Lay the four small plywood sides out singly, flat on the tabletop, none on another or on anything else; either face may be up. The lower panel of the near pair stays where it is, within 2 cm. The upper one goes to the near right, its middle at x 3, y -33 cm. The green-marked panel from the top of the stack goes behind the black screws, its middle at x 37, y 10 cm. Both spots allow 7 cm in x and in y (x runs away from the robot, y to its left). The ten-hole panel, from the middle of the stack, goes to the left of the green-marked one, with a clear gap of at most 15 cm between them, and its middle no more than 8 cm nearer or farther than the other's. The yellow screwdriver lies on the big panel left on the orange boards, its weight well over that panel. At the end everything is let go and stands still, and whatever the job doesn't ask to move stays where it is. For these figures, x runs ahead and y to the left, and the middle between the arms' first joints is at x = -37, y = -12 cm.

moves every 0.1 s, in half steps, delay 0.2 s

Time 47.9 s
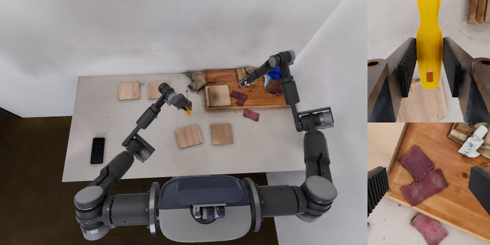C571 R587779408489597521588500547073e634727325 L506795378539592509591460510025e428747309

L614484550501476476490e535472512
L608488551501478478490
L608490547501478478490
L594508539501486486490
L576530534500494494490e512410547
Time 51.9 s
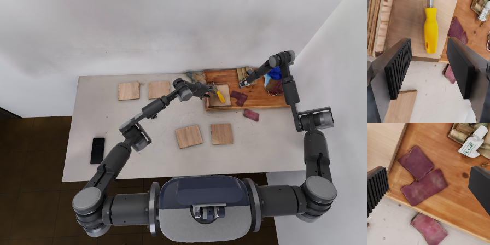C571 R587779408489597521588500547073e634727325 L536781394557579523572438532037e427728321

done
